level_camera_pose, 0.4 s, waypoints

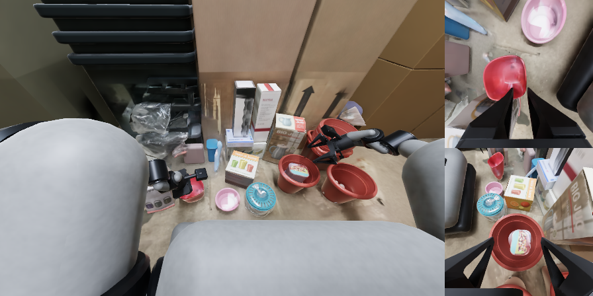R 401 464 419, -70 71 11, 15 0 99, 87. L -142 565 301, 19 96 23, 31 16 -94, 25. Base. Camera 736, 0 72 70, 100 -1 0
R600616355430571511515500599087 L464641325519596523531516406025 B500500500

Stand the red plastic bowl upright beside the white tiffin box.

done
